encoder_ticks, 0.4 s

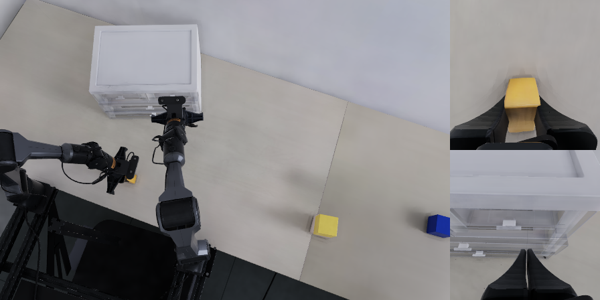R joints 23 98 -62 -28 12 33, 413 -85 173, 68 27 -68, 37 -93 0, 0. L joints -57 103 -44 -16 25 42, 163 29 28, 3 -23 -97, -99 -15 1, 23. Camera -14 -393 1328, 28 9 -95, 34 -94 1
2304,3160,1348,1733,2183,2418,0,1394,3220,1547,1867,2331,2525,23

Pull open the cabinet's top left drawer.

2304,3160,1348,1733,2183,2418,0,1401,3140,1511,1926,2443,2458,0
